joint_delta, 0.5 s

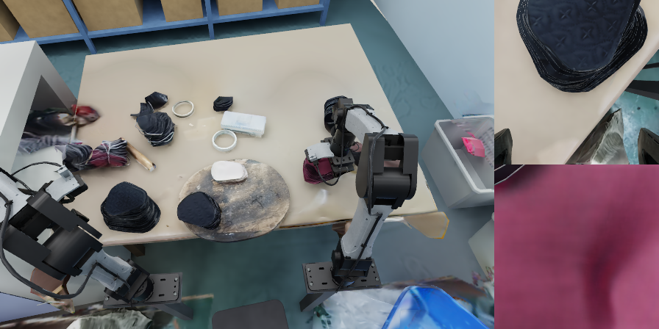R joints -6 106 77 -60 0 -103, 337 -318 58, 1 0 -100, 99 11 1, 80. L joints 55 88 74 -82 23 107, 189 439 152, 26 -31 -92, -77 -64 0, 84. Camera -162 -13 861, 54 -2 -84, -7 -100 -2

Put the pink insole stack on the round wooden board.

R672412376517499703496 L500500500500500500499
